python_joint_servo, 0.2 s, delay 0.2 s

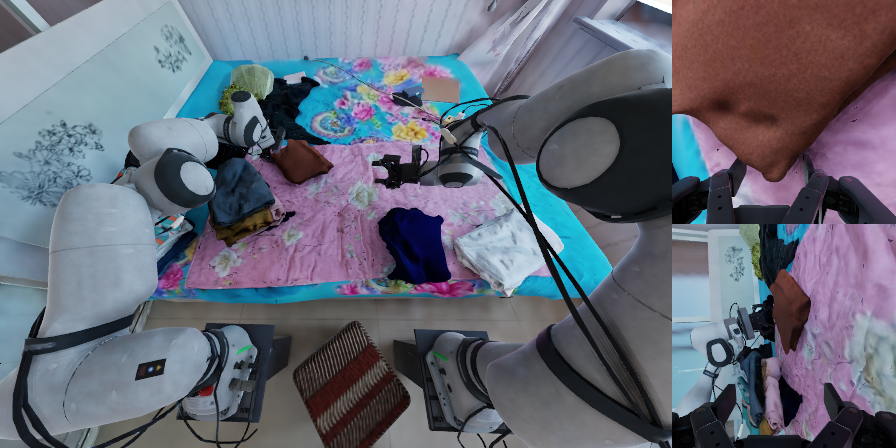R joints 6 32 -6 -117 99 111 -57, 625 -122 147, 29 91 -29, -10 -27 -96, 89. L joints 12 68 -20 -55 27 134 91, 846 366 29, 25 3 -97, -95 20 -24, 63. Camera 75 5 715, 48 3 -88, 3 -100 -2
right.servo_j([0.113, 0.556, -0.105, -2.038, 1.722, 1.940, -0.990])
right.gripper.move(0.089)
left.servo_j([0.205, 1.194, -0.353, -0.953, 0.466, 2.337, 1.585])
left.gripper.move(0.063)

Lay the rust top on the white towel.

left.servo_j([0.194, 1.198, -0.358, -0.943, 0.465, 2.312, 1.586])
left.gripper.move(0.062)
